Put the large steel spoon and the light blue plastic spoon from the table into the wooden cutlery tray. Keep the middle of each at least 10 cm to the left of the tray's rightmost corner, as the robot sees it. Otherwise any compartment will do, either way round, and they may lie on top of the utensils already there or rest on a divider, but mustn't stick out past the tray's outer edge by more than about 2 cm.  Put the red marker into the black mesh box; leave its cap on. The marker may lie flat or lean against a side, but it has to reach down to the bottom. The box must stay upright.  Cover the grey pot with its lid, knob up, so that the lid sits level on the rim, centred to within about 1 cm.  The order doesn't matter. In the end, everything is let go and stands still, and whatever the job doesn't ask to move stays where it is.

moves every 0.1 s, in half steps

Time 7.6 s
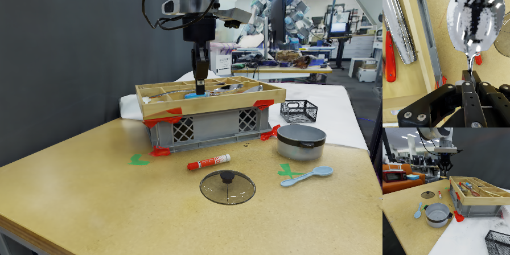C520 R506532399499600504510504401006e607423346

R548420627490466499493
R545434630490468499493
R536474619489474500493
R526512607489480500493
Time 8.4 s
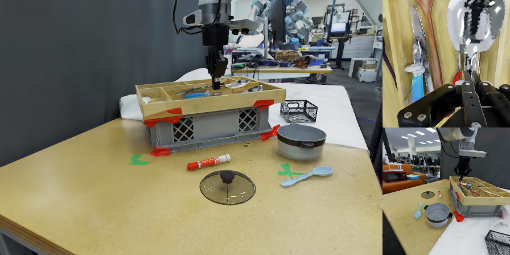C520 R518540429502600501524501403006e608433359

R483542509496492504493
R485512508497492506493
R487492507499492504493
R490492505499492504493
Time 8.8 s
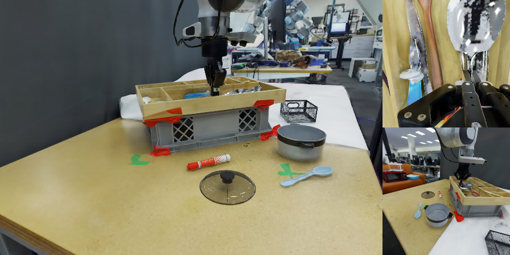C520 R518545430501600501524500403006e606437361

R492492503497492503519
R492492503497492503519
R492492503497492503519
R492490503497492503510
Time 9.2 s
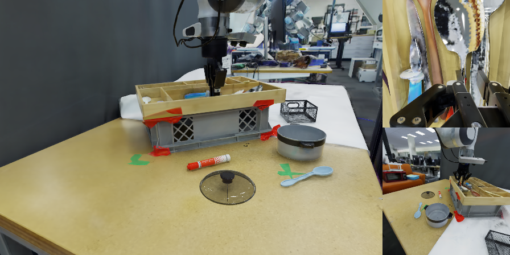C520 R517545430501600501525500403025e606437361

R492490503497492503500
R493490502497494503500
R494492500
R497494497
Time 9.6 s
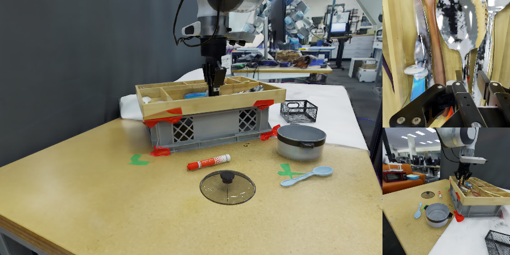C520 R517545431500600501528501404026e606437361

R498496493
R501498493
R503498494
R504498496
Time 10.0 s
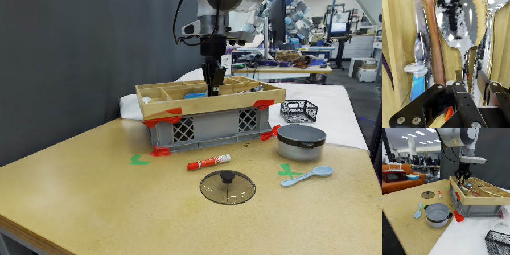C520 R516544430499600500528500404026e606437361

R504498496
R503498497
hold
hold
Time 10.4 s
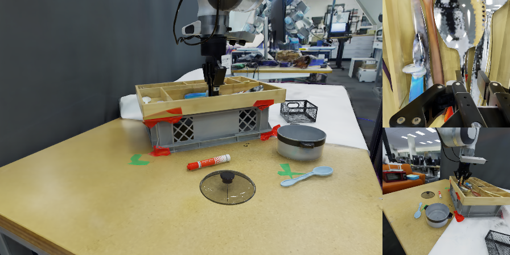C520 R516544430499600499527500404026e606437361

hold
R500474497500516500500
R500452494500530500500
R502430480501554499500
R506414467503572497500
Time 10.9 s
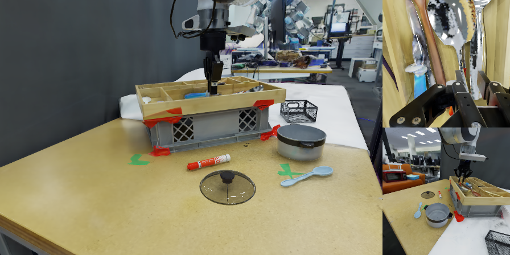C520 R515539429498600498513498401026e607436360

R508424447503584497500
R512438432504588496500
R520466420503590494500
R526486417503592494500
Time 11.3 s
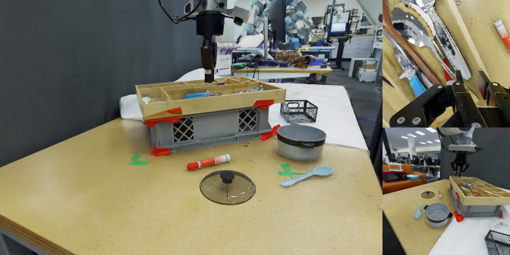C520 R513531421498600498471497404026e607429354

R530502418504594496530
R529510423506594497530
R527516424507594498527
R526520423507594498518
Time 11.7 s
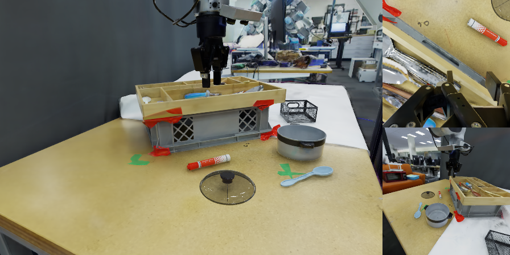C520 R514533409500600497432498426052e607424347

R524526413507592498508
R524532402507592498500
R523542382507568501500
R526550365507544501500
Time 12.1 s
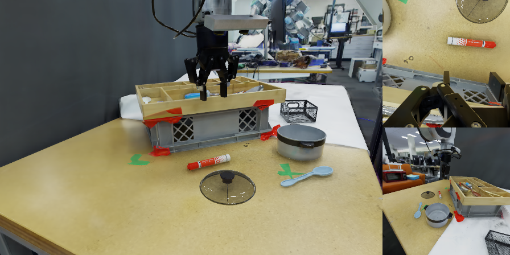C520 R513539393501600498410500457056e606421341

R527558355506526503500
R530560352506516503500
R529556368507512504500
R529550382507508504500
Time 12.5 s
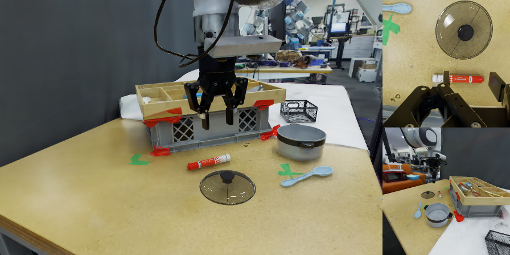C520 R514550371501600498407500462056e604419334

R527536410507508504500
R525526433506506503500
R522510465506506503500
R521498487507506504500
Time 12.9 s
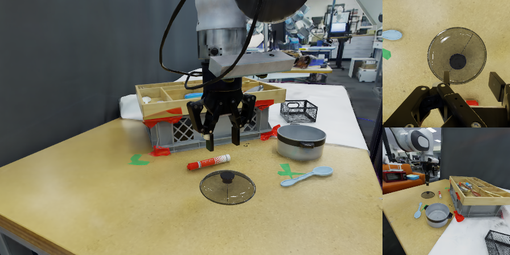C520 R515555361501600497407500463056e603419331

R517492499507506504500
R517490502507506504500
R517490502509504503500
R517490502509504503500
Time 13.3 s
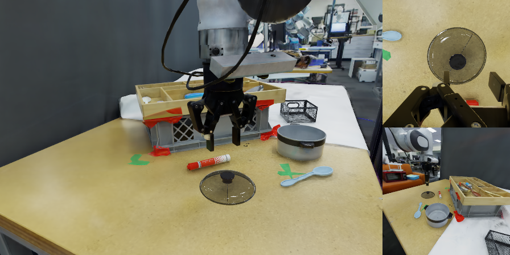C520 R515555361500600498407500464056e604418331

R516492501507504501500
R513494501
R507496501
hold
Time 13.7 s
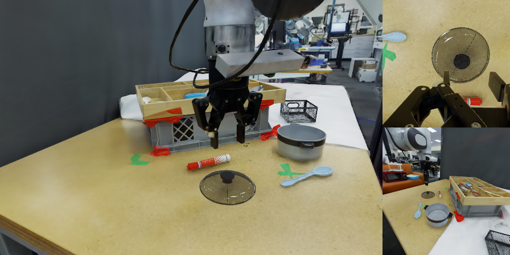C520 R517554361500600501406500465056e606416330

hold
R497504500
R496504502
R496504502
R496504502
R496504502
R496504502
R496504502
R496504502
R496504502
R496504502
R496504502
R496502502
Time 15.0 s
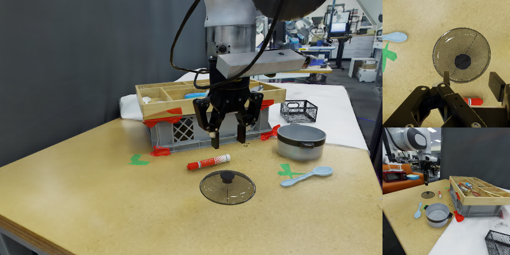C520 R518554361500600501406500465056e606416329

R496502502
R496500502
hold
hold
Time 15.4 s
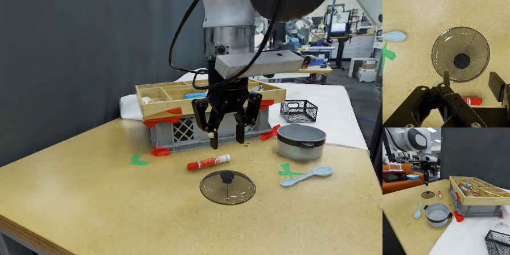C520 R517554361500600501406500465056e605417330

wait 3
R501520501
R500540503
R500572506
R499596507
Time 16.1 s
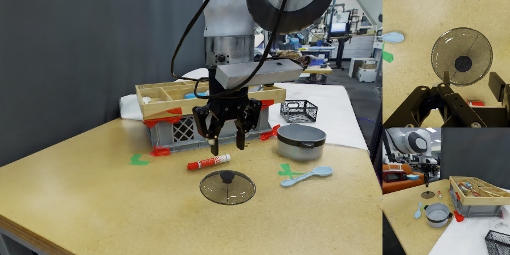C520 R517559361500600501406500465056e603419331

R497604506
R496600504
R492568503
R492536503
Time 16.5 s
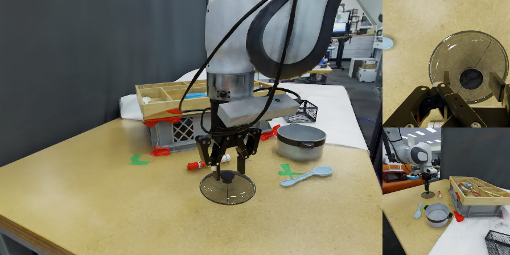C520 R518574361501600500406501465056e597426334

R490510505
R492496503
R494492503
R499494501
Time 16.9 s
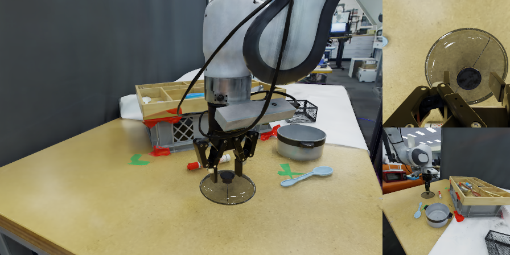C520 R517574362500600501406500465056e595427334

R501496499
R501496499
R501496499500500500460
R503496500500500500460
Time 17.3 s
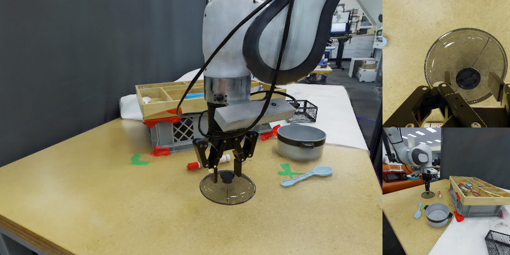C520 R517574362500600501406500465049e595428334

R503496500500500500460
R503496500500500500460
R503496500500500500467
R503496500500500500469
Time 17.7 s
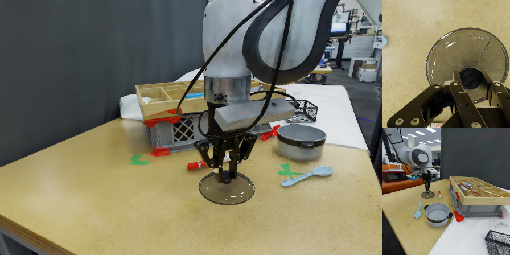C520 R517574362500600501406500465031e595427334

R503496500500500500469
R503496500500500500469
R503498500
R504498498
R504500498
R504500498
R504500498
R504500498
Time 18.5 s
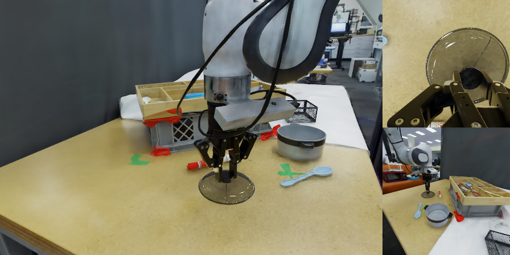C520 R517574362500600501406500465031e595427334

hold
hold
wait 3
R509480505
R516460512
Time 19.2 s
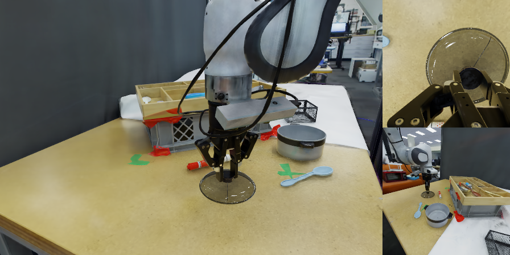C520 R517573362500600501406500465031e597426334

R545436531500508500490
R572418546499514499490
R597416558497538497490
R609420559496560499490
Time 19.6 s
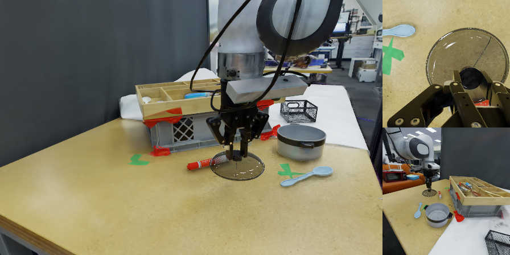C520 R525563371499600503403500476031e604419333

R605432549496574499490
R597442540496580499490
R587454533494584500490
R582460530494586500490
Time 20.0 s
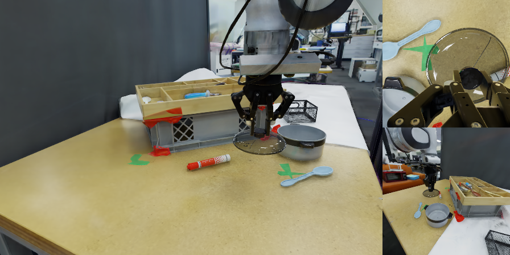C520 R540555380500600503401500517031e614412331

R579468533494586500490
R577472534494586500490
R579476539494586500490
R582480541494586500490
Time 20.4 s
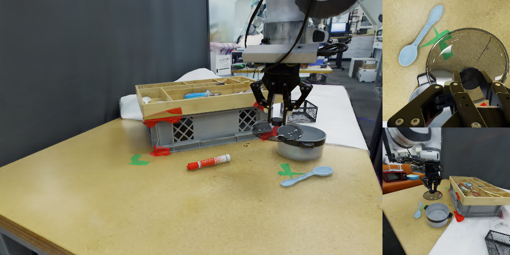C520 R553552388501600503418499558031e620408331

R591488550496584502490
R601494556496582502490
R601502559496558502490
R595508559494536503490
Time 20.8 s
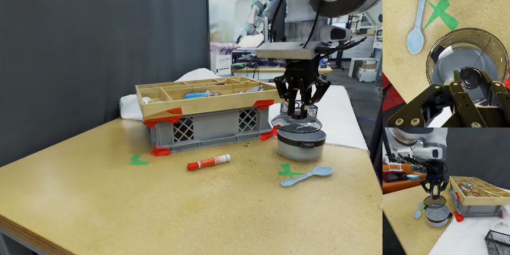C520 R569551397503600502445500583031e624407332

R571510550496518504490
R551512540497508506490
R521508525
R503506514
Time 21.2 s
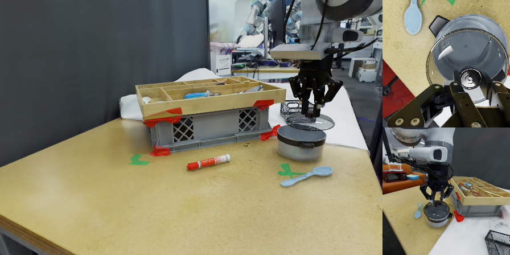C520 R579553402503600500451501587031e626407334

R492502509500496506490
R487502507500494506490
R487502507499494504490
R487502507499496504490
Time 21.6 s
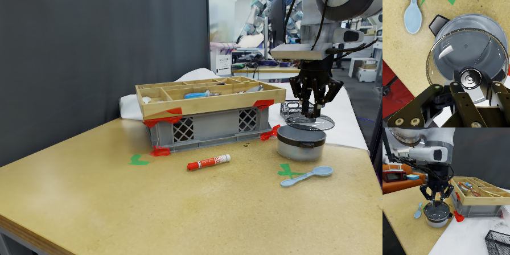C520 R579553402502600500451501587031e626407334

R490502507
R490502507
R493502507
R495502506
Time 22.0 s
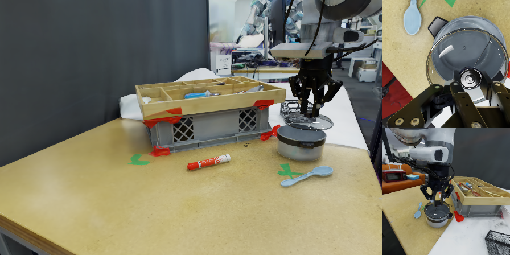C520 R578553403501600500450500586031e626407334

R495504506
R496504504
R500504503
R501504501
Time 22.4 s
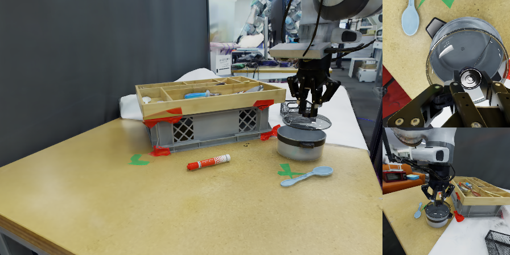C520 R578553403501600500449500586031e626407334

hold
hold
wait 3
R490508493
R481518488
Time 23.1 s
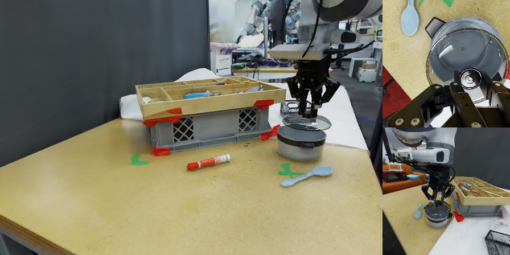C520 R577554403501600500449501586031e625407335

R478528488
R480534489
R486528498
R492518503
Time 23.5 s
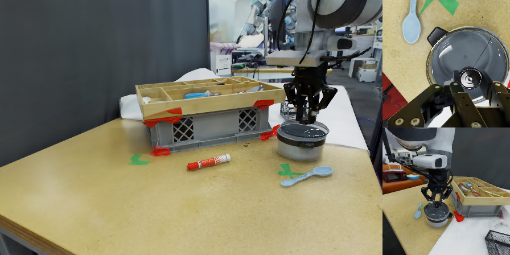C520 R575557401501600499449502586031e623409336

R495510506
R496504504
R496500504
R497500503
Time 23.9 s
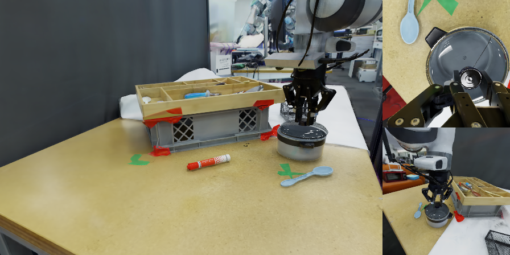C520 R575558401501600499449502586031e622409336

hold
hold
hold
hold
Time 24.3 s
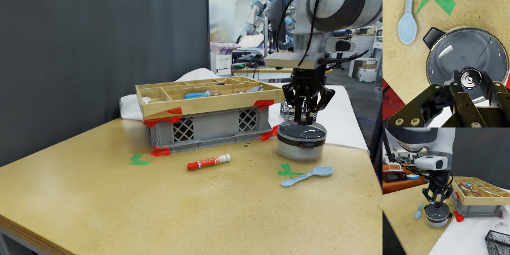C520 R575558402501600500449501586031e622409336

hold
hold
hold
hold
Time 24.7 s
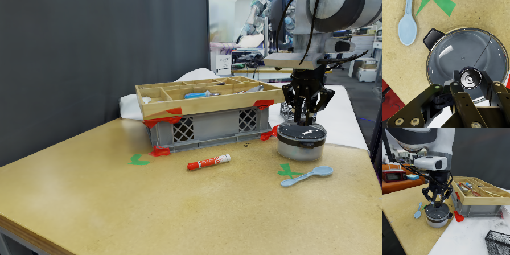C520 R574558402501600500450501586031e621409336

hold
hold
hold
hold
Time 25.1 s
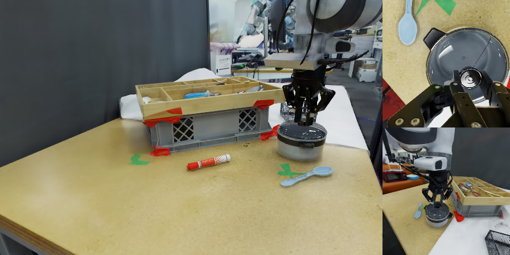C520 R575558402501600500450501586031e621409336

hold
hold
R500498500500498500517
R500498500500498500517
R500498500500498500517
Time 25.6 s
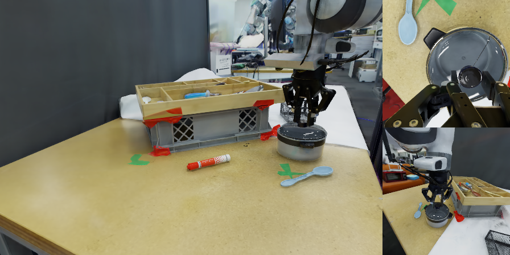C520 R575558402501600500450501586042e621409336

R500498500500498500511
R498478496500500500500
R497456494500502500500
R491438475500506500500
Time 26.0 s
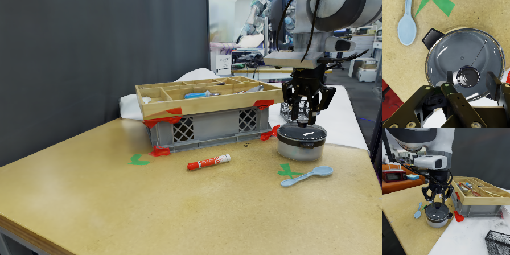C520 R574557402501600501450500587048e622409335

R489424454500508500500
R480442413499512499490
R475464380497516497490
R472498361497518497491
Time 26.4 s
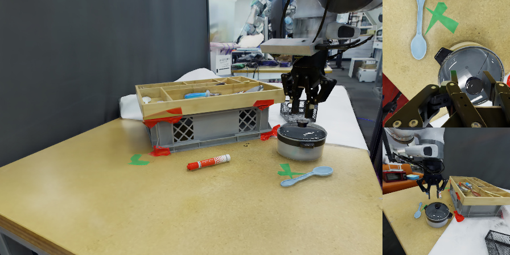C520 R568550391500600501456499590038e627405329

R469522352497518497500
R472540372499516499500
R474548393500514500500
R482546426500510500500
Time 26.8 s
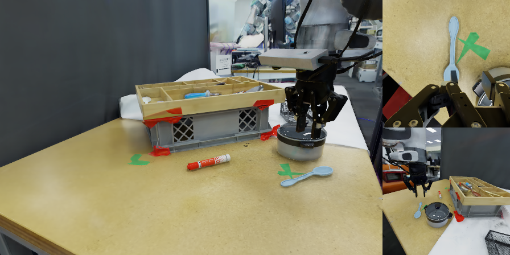C520 R564555371500600500462500592038e626404325

R486546451500506500500
R491534475
R493524490
R494514497
